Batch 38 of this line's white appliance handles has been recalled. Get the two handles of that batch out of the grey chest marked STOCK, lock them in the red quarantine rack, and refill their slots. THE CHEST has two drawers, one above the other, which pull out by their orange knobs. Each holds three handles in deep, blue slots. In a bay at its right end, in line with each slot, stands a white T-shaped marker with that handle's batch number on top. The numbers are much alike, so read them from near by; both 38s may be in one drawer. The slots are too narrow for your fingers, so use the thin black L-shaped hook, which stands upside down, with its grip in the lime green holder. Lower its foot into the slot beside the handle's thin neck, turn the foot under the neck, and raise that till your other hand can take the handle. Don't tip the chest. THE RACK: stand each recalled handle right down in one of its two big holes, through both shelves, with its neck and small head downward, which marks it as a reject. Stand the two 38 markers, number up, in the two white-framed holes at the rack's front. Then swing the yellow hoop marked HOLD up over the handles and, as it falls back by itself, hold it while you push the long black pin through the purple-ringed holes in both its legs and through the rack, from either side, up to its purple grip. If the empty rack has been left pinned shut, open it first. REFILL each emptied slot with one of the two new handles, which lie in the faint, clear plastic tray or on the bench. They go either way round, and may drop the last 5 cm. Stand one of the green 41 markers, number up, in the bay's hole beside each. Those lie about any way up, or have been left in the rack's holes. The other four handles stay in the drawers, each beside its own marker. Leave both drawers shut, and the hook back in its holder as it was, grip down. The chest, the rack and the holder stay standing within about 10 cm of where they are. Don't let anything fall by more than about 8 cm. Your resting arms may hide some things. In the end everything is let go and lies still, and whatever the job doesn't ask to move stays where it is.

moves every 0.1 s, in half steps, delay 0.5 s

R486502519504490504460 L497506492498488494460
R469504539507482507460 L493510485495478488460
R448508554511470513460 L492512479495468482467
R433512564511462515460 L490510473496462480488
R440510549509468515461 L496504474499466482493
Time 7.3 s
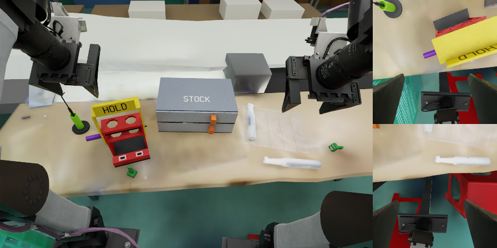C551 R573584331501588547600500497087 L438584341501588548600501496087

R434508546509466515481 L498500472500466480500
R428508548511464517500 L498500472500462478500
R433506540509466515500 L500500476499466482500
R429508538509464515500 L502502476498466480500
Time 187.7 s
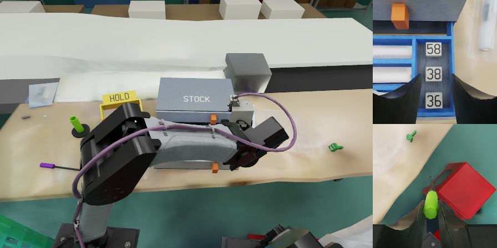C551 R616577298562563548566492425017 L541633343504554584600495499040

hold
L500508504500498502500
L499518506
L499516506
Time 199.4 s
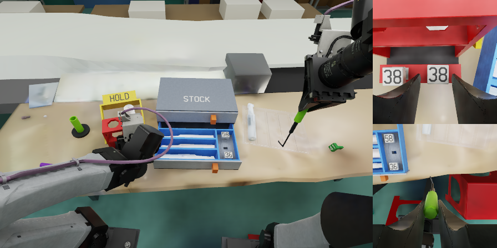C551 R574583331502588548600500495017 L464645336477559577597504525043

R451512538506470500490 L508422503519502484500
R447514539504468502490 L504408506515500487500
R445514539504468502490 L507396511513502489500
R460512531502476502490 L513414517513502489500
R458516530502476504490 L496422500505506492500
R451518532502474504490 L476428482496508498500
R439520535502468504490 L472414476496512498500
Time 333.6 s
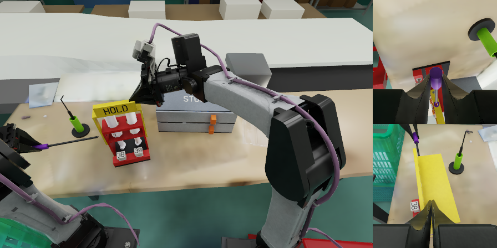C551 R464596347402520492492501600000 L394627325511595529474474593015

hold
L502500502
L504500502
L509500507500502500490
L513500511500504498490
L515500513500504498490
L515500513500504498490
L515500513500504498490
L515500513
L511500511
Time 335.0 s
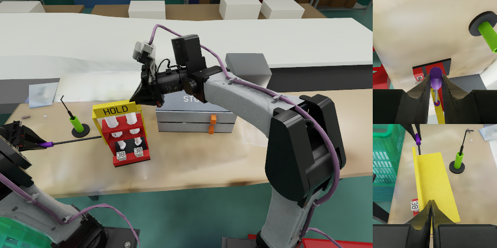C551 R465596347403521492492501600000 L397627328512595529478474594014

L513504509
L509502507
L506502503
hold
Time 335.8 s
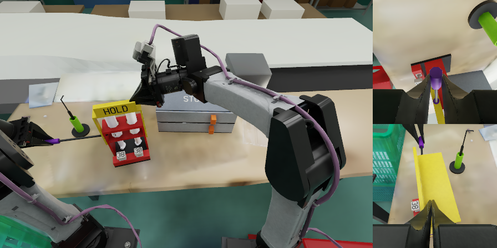C551 R465596347403521491491501600000 L401627331514595528482474595014

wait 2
L508502495500494502490
L515502491502490502490
L525498492502488502490
L530498496504488504490
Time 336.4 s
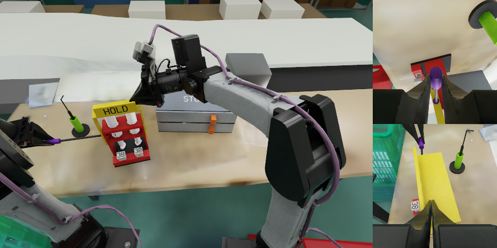C551 R465596347403521491491501600000 L401627331515595528481475595014

L541500505502492502490
L549500510
L553502516
L551502516
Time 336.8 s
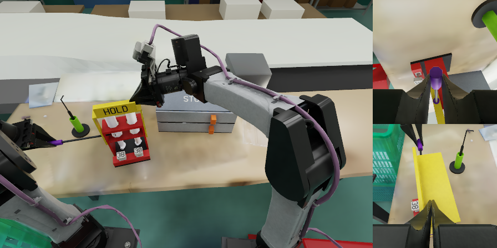C551 R465596347403521491491501600000 L404628330514595529478475594015

L531502509
L527502508
L525502508
L527502510
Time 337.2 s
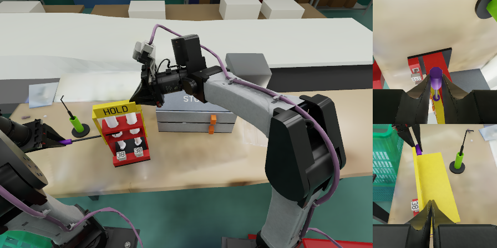C551 R465596347403521491491501600000 L412627330512594531475473593014

L519502506
L514502505
L512502505
L512502505
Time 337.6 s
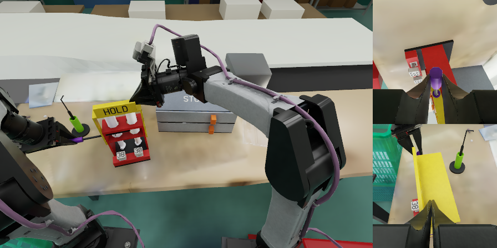C551 R465597347403521491491501600000 L420627333513594531474473593015

L512502505
L512502505
L510502505
L504502504
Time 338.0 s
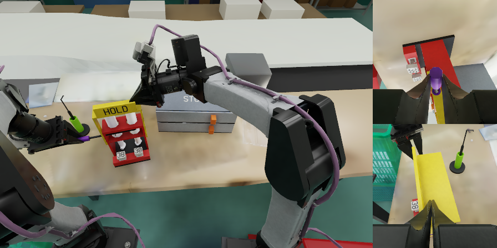C551 R465597347403521491491501600000 L423627333513594531474473593014

hold
L496502500
L496502500
L496502500
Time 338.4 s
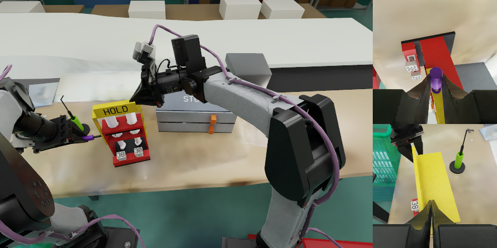C551 R465597347403521491491501600000 L426627334512594531473473593014

hold
hold
hold
hold
L498502500500502502490
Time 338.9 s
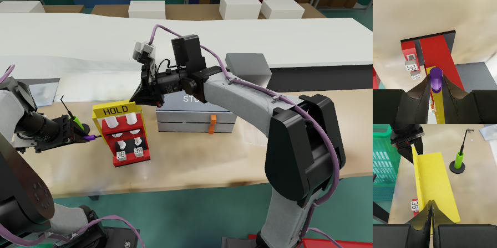C551 R465597347403521491491501600000 L426627334512594531473474593014

L500502502
L506502503498504502490
L510504505
L515504507498502498490
L515506507
L510506503
L512506505496500498490
L519506506496500496490
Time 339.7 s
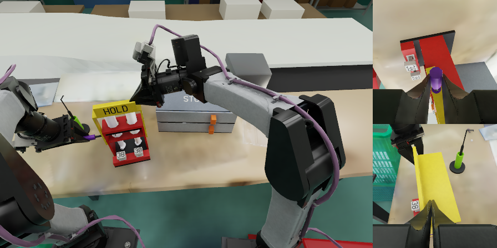C551 R465597347403521491491501600000 L427627335512594531475473593015

L517506507
L521506506496502494490
L523506508496502494490
L521506508496502494490
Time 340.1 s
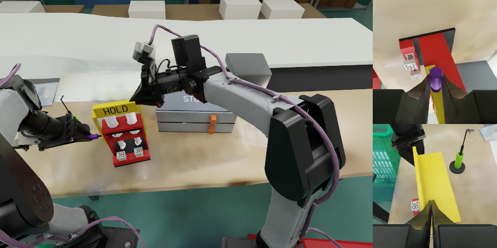C551 R465597347403521491491501600000 L428627336512595531476473593014

L517506507498502494490
L515506507498502494490
L517506507497502492490
L516506505497502492490
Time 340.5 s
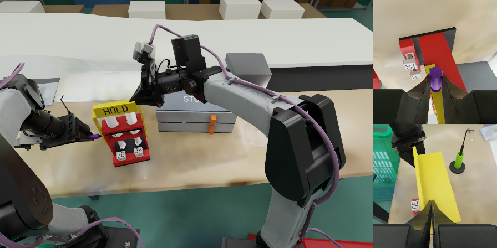C551 R465597347403521491491501600000 L429627336511595530476474593014

L514506505497502492490
L514508505498502494490
L514508505498502494490
L514508505498502494490
L514508505497502492490
L514508505497502492490
L514508505497502492490
L514508505497502492490
L519506506497504492490
L523506506497504492490
L527506506497504490490
L527506506499506490490
L524506504499506490490
L522506504499506490490
L522506504499506490490
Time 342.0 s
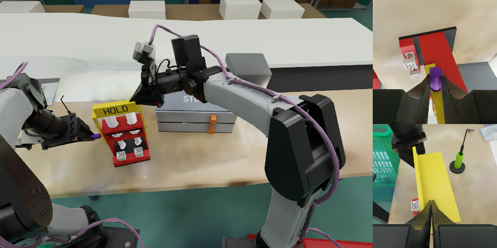C551 R465597347403521491491501600000 L430627336510595529476474593014

L522506504499506490490
L522506504499506490490
L522506504499506490490
L522506504499506490490
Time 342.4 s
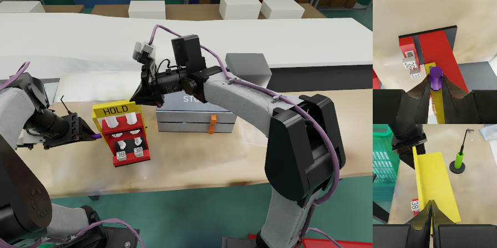C551 R465597347403521491491501600000 L431627336510595529475474594014

L522506504499506490490
L520506504499506490490
L522506504499506490490
L522506504499506490490
L520506504499506490490
L520506504499506490490
L522506504499506490490
L524508504499506488490
L526508504499506488490
L529508506499506486490
L531510505499508486490
L531510505499508486490
L524508504499506488490
L518506502499504490490
L514504503500504494490
L508502501500502496490
L508502503
L510504503
L510502503
L510504501
L510504501
L510504501
L508502501
L508502501
L508502503
L508502501
L508502501
L508502503
L508502503
L508502501500502496522
L508502501500502496522
L506502501500502496518
hold
L494500500
L494498500
L494498499
R509496511 L491476493
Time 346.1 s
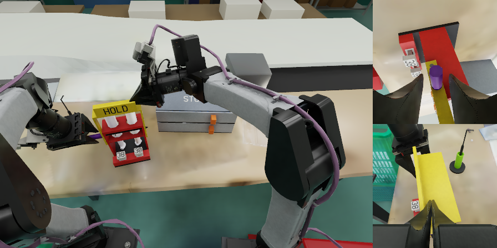C551 R465597347403521491491501600000 L433628336512595528477475594035

R516492525500502500500 L491454487
R538482523 L483432485504508506514
R560468519506500501500 L473414494513518513514
R578458522506508500540 L472424496516532521508
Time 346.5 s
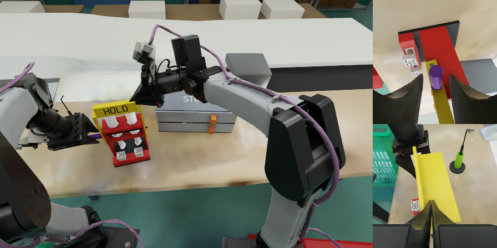C551 R465597347403521491491501600000 L433628337513595528477475594035

R584452523508518497540 L474436498518540525500
R564448519512516499536 L480456498514534521500
R566444519512524495511 L477460494512536521500
R574452522505532490506 L475458492512540523500
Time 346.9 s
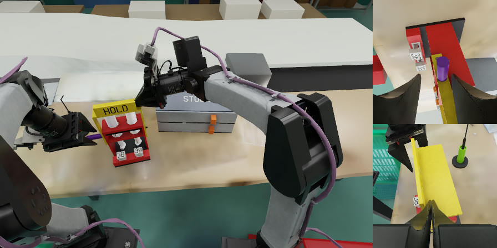C551 R469600348403523490492508599000 L432622334514596525479478595049

R589456533501542486500 L471452494512546527500
R595458536499546482500 L471452494512550529500
R593460536497548482500 L469456493513552531500
R592456539499548482500 L469456491511552531500
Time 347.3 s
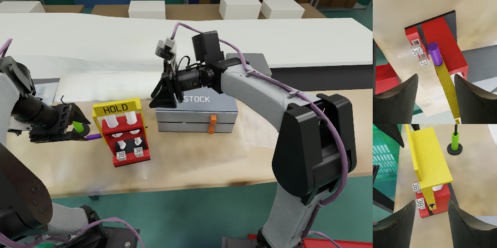C551 R479598351404526496499512599046 L430616334512595529495472596049

R594448540500548482500 L467456491511552531500
R597444538502548480500 L467456491511552531500
R589444537504544482500 L465458489511552531500
R581448533505542484500 L467456489511552531500
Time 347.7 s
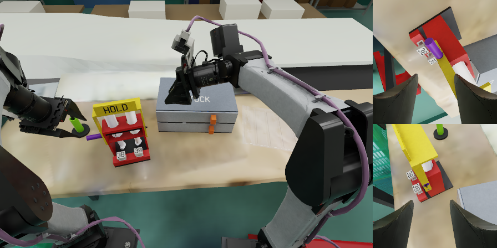C551 R493597355408537513521519596049 L428610333509594533522466591049

R554452522507530489500 L467456491511552531500
R533456513509518493500 L469456491511552531500
R518458504512510497500 L469456491511552531500
R514456505512508499500 L469456491513552531500
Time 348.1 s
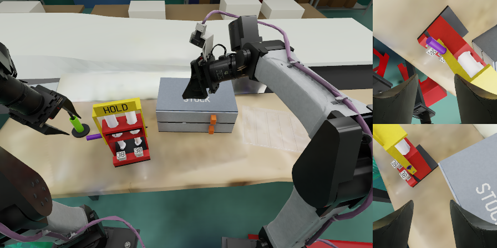C551 R505596359416548527541522588049 L426605332508594535545466582049

R514458503512506499500 L471454492513552531500
R512458503512506501500 L475454492512552529500
R510462501510504501500 L490454501512552529500
R506474500508504501500 L503454508512552529500
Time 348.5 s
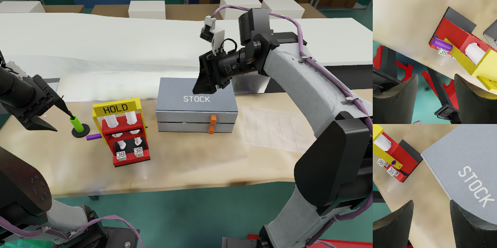C551 R512595362423553535553521582049 L422600331505593537569469566049

R502488500 L528452520512552529500
L548452528512554529500
R500508502 L557456531510546527500
R500508502 L548462526508534523500
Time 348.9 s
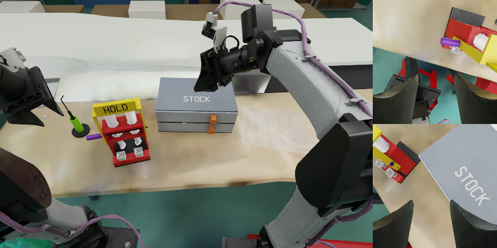C551 R513593363424553538555519582049 L419595330503591541586477545049

R500508502 L538468521508524521500
R500510500 L528474518505516518500
R500510500 L515476513505510516500
R500510500 L511476513505506514500
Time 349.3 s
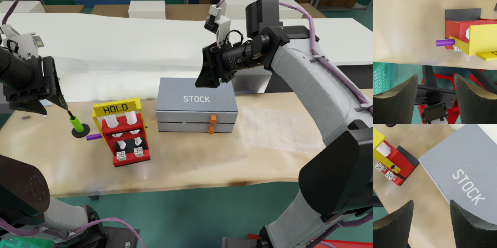C551 R514589363425551541556516581049 L425589334504589546597486518049

R500510498 L509476511505506512500
R500510498 L511478511507506509500
R500510498 L509478507507504509500
R500506500 L511478507507504509500
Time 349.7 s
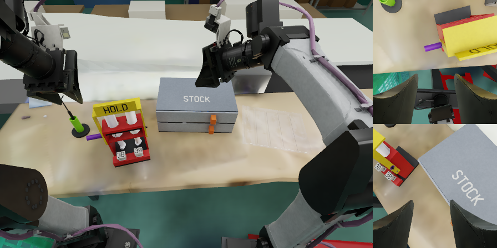C551 R514589363425551542556516582049 L433586337506588547600492502049

L509476509507504509500
L509476511507504509500
L505480508507500507500
L500482504504498506500
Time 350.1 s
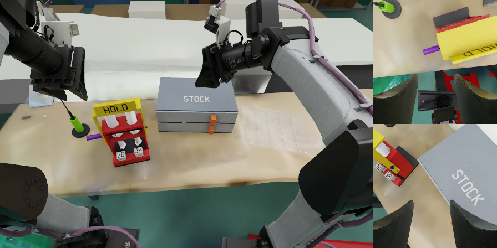C551 R514589363425551541556516581049 L436585339505588547600496497049

L496482502504496506500
L496482502506496503500
L498484500506498503500
L498484500506498503500
